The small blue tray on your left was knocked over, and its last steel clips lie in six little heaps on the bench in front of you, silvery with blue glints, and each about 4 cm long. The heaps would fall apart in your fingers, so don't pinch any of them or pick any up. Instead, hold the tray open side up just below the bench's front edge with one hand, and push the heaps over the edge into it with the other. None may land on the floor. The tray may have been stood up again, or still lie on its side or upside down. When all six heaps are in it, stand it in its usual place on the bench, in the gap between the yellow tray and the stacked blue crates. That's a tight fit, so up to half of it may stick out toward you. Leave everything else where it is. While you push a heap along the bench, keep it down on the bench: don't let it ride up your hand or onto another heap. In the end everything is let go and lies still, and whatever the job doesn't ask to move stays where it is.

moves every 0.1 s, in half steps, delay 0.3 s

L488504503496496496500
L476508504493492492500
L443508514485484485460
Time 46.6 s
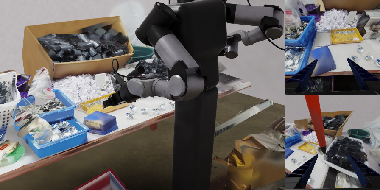C522 R551640732414524546547501588103e650581660 L460673637450556566579500561104e536613545

L421514519477478476460
L404508528477476476474e356598581
L400514526476474474493e320576585
L400514526473476476500
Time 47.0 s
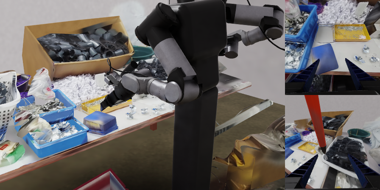C522 R551640732414524546547501588103e650581660 L454677638452569554573498568079e529622553

L410514526475478476500
L435508520485484483500e391498567
L457504513491488489500e420488531
L480506503492496493500
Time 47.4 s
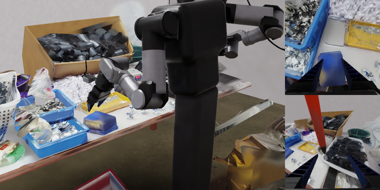C522 R551640732414524546547501588103e650581660 L435681642460586530559499581063e500637571

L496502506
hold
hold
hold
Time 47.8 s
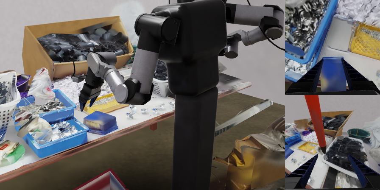C522 R551640732414524546547501588103e650581660 L427682644464591522553500585063e485636580

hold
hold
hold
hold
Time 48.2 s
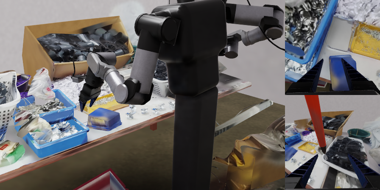C522 R551640732414524546547501588103e650581660 L427682644465591522553500585063e485636580

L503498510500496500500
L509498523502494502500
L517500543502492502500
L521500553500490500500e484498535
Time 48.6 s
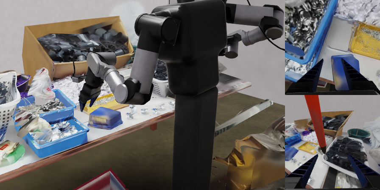C522 R551640732414524546547501588103e650581660 L427682644464591522552500585063e485636581

L519498549500492500500e474494524
L510500531
L505502514
L502500504
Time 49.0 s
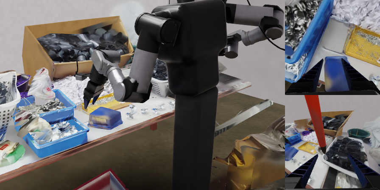C522 R551640732414524546547501588103e650581660 L431682653463591520546500589063e484637586

hold
hold
L500512502502498500500
L502524502
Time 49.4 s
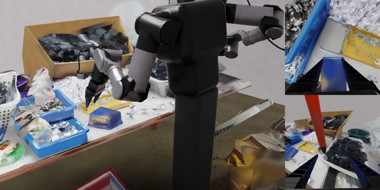C522 R551640732414524546547501588103e650581660 L431682655462591519546501589063e483636588

L506544498
L508552499e497498484
L519542489498502498500e496496474
L525526484498506498500
L537512482500522498500
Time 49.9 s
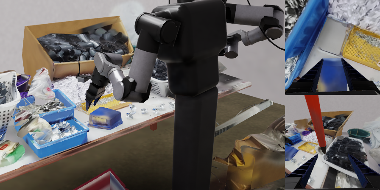C522 R551640732414524546547501588103e650581660 L431688657461590520545499589063e484637587

L545504479500538500500
L548502473500540500500
L550502471500542500500
L542502465500532500500
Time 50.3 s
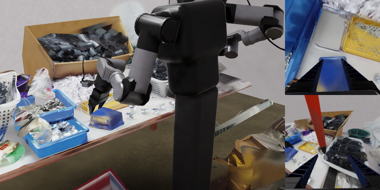C522 R551640732414524546547501588103e650581660 L437692654465590524556500583063e484636579

L539502458500520500500
L524500471500510500500
L511498483
L502474496
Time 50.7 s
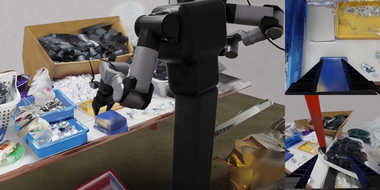C522 R551640732414524546547501588103e650581660 L446692647472590532575500566063e486632567

L496456502
L496452506
L498456500
L500476498
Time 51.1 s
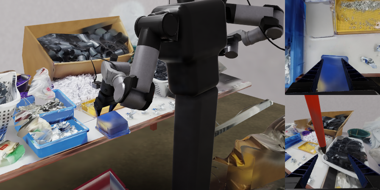C522 R551640732414524546547501588103e650581660 L449689644474591533577500564063e486631562

L498490502
hold
hold
hold
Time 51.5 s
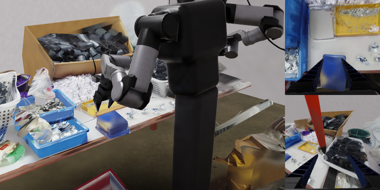C522 R551640732414524546547501588103e650581660 L448683644473590533577500563063e484630562

hold
L509494491508502505537
L517490479513506509537
L542486447525510514523
L559478430539514519505
L574486413543506511500
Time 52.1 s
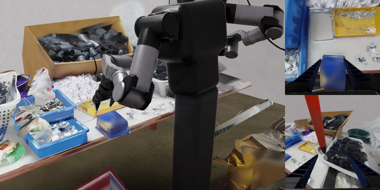C522 R551640732414524546547501588103e650581660 L449681644471588537578499562086e488627557

L574488411550500503500e613336397
L570500410555490492500e565354430
L564506410559480484500e519382453
L555516417558472476500e490428473
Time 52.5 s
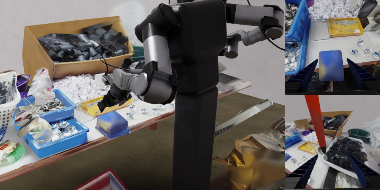C522 R551640732414524546547501588103e650581660 L460677634467570563583490555100e508609534

L553522427556468468500e477470488
L540530440550466463500e476508500
L529536460542470463500
L519536479538476466500
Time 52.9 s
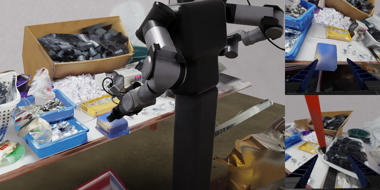C522 R551640732414524546547501588103e650581660 L469677622464547581574461555100e512594526

L515534485538476466500
L511536489540474467500
L509538491540476467500
L506540494540478465500
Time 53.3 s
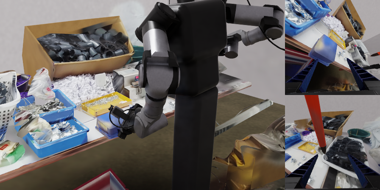C522 R551640732414524546547501588103e650581660 L474682615455529585546426549100e509600529

L504540496540478465500
L504540500538480466500
L502540500538482468500
L502530500527488478500
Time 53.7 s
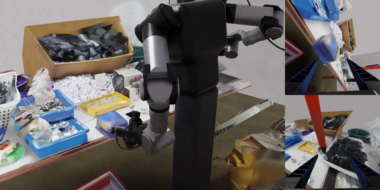C522 R551640732414524546547501588103e650581660 L475689614445515582515405527100e510614538

L502522500515494487500
L500510498506496494500
L502504502e512504507
hold
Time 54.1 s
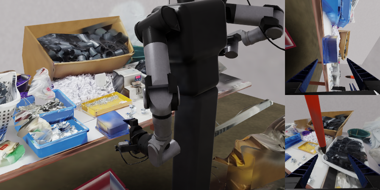C522 R551640732414524546547501588103e650581660 L475696614438507578493400503100e512626549

L500502494
L504502496
L504502498
hold
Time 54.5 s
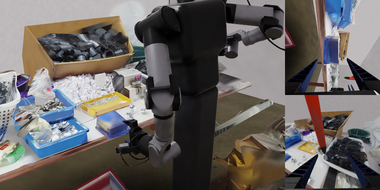C522 R551640732414524546547501588103e650581660 L475696614437506578492400501100e514627552

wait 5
L492500507
L485502517
L472500532
L463502542
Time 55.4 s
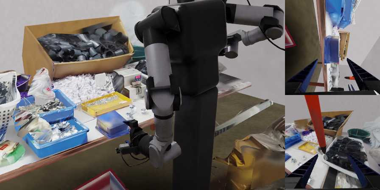C522 R551640732414524546547501588103e650581660 L475697614437507578491400502100e514628552

L468500536
L474498526
L485498515500500500460
L492498505500500500460
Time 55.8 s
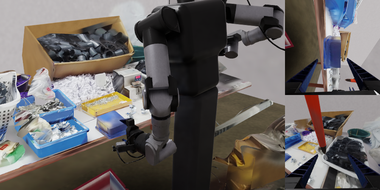C522 R551640732414524546547501588103e650581660 L471698620437507578491400502100e512628553

L496498500500500500460
L496498500500500500460
L496498500500500500460
L498500500500500500460
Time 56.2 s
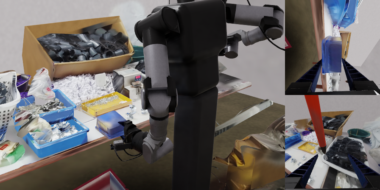C522 R551640732414524546547501588103e650581660 L469698623438507578491400502064e511629553

L498500500500500500460e508502505
hold
hold
hold
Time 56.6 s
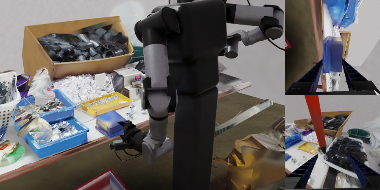C522 R551640732414524546547501588103e650581660 L468697623438507578491400502062e511629553

hold
hold
L504492498
L504482494
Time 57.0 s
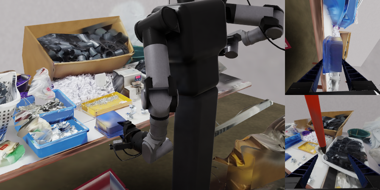C522 R551640732414524546547501588103e650581660 L468697623437507578491400502062e511628553

L502470494495498510490
L500462498489498517490
L494472506478498529490
L485482511471496540490
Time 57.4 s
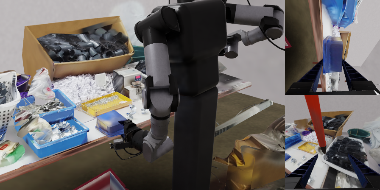C522 R551640732414524546547501588103e650581660 L469695622438507578492400503061e512627551

L483488515469494542490
L483490513467494544490
L483490513467496544490
L483492515467496544490
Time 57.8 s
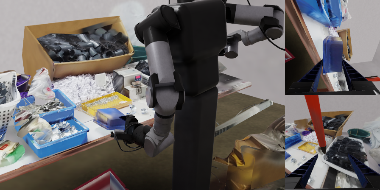C522 R551640732414524546547501588103e650581660 L468691624435506575516404522061e517624548

L483492513467494544490
L483492513467494544490
L481494511467496544490
L481494513467496544490
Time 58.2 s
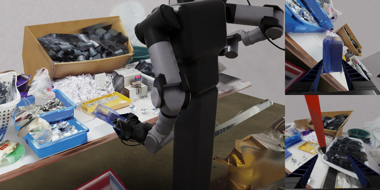C522 R551640732414524546547501588103e650581660 L465689627431503572545423546061e522625551

L479492515467494544490
L481492515469494544490
L481492513467496544490e489516521
L481494513467496544490e485514517
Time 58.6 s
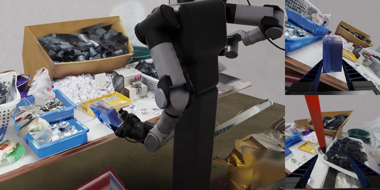C522 R551640732414524546547501588103e650581660 L462688630429498570564456564061e525628556

L485496515471498538490
L485502513476496535490
L488512507485498521490
L494524506493500510490
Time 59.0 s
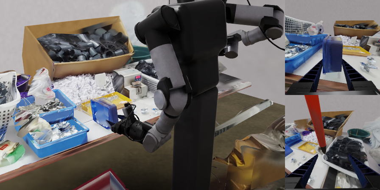C522 R551640732414524546547501588103e650581660 L458687633428492569570496572061e524631561

L496520502e469514516
L498514502e473510508
L504506506500502500540
L500500504500500500540
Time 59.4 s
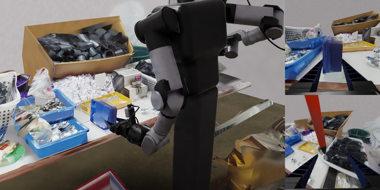C522 R551640732414524546547501588103e650581660 L457691634428489569568512572061e521634567

L498498502502500500532
L500498502500500500512
hold
hold
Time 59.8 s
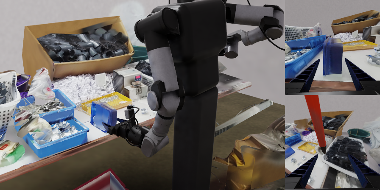C522 R551640732414524546547501588103e650581660 L457692634429489569568512572093e519635567

hold
hold
hold
hold
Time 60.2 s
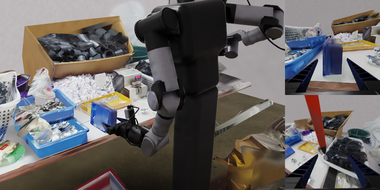C522 R551640732414524546547501588103e650581660 L457692634429489569568512572100e519635567

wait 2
L509502491
L519504481
L532504466502502494500
L539502458505504488500
L523494461508512472460
L504484472511518459460
L491472477513520453460e463436397
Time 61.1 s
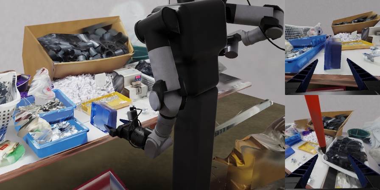C522 R551640732414524546547501588103e650581660 L461692629429490569569509572100e520633564

L491468485517522449465e440434408
L491468489517524449477
L489472487515524449492
L487472485515522449500
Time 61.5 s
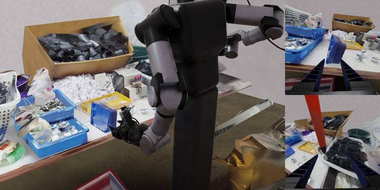C522 R551640732414524546547501588103e650581660 L461690623438506578576480562046e516622546

L487472485515522449500
L487472489515524451500
L485474489515524451500
L475476508513524451500
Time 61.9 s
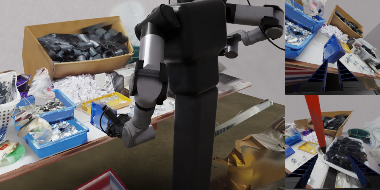C522 R551640732414524546547501588103e650581660 L459684619456517588569443545031e498609535

L466476528513524453500
L457472549515522455500
L452478557513520457500
L463482548510516471500
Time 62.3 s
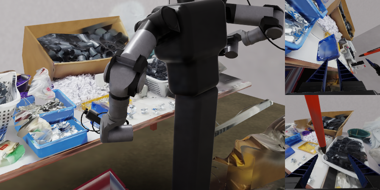C522 R551640732414524546547501588103e650581660 L455679619480519596546415527031e479601536

L474490530505510484500
L489496515503506492500
L496498506
hold
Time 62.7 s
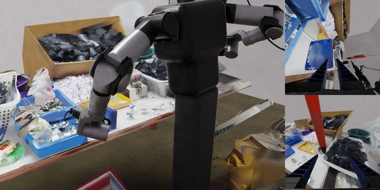C522 R551640732414524546547501588103e650581660 L447674628497514599523404515031e467603544

hold
hold
hold
hold
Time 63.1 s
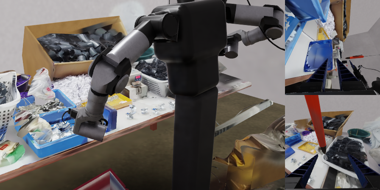C522 R551640732414524546547501588103e650581660 L446674629499514599521403514031e466604546

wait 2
L505502512
L513504523
L521506539
L523510548
L519506543
L514504533500498500500
L505500516500498500470
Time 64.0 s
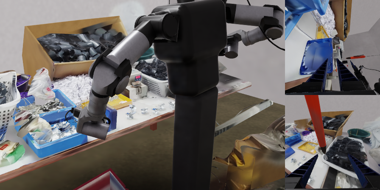C522 R551640732414524546547501588103e650581660 L449676635499514599521403514031e466605547

L500496506500498500470
L496498500500498500485
hold
hold
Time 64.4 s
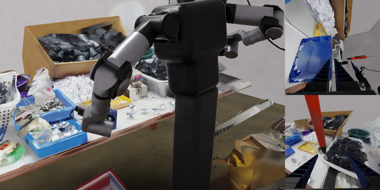C522 R551640732414524546547501588103e650581660 L452677641499514599521403514010e466607548

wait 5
L502490498
L504482494
L517474485501508508497
L529470480501516516497
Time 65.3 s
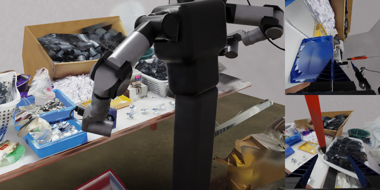C522 R551640732414524546547501588103e650581660 L452676640498514599521403514005e466606547

L544480473502526530497
L554490467505536542497
L555502461505538544497
L553506461505538546497
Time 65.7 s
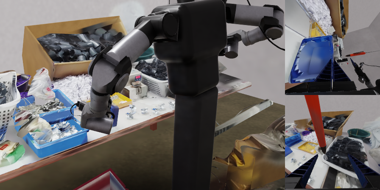C522 R551640732414524546547501588103e650581660 L456671637505513599531406511005e465601545

L553508461505538546497
L551508459505538546497
L549510459505538546497
L549512459505540544497
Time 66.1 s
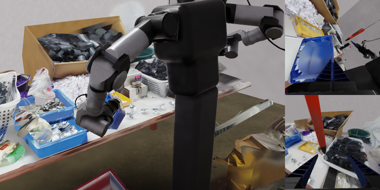C522 R551640732414524546547501588103e650581660 L468671629528514595562422493005e464598544

L545522459505540544497
L543530459505538546497
L541534461505538546497
L539536458505538544497
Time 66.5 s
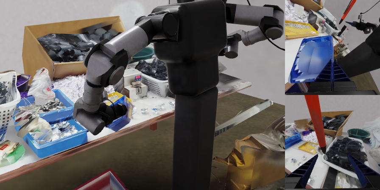C522 R551640732414524546547501588103e650581660 L479674620548524584580448469005e462594544

L535536458507538547497
L535538458505538546497
L533534460505538544497
L531532462505536542497
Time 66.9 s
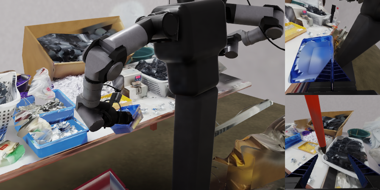C522 R551640732414524546547501588103e650581660 L487681611559541570580480444005e461590543

L524522471502526528497
L517512481501516518497
L507508490501508510497
L506502496
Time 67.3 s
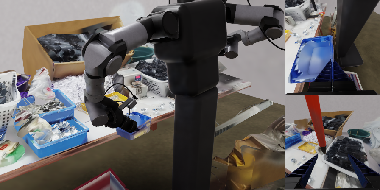C522 R551640732414524546547501588103e650581660 L493689603560558555565506424005e461585541

hold
hold
hold
hold
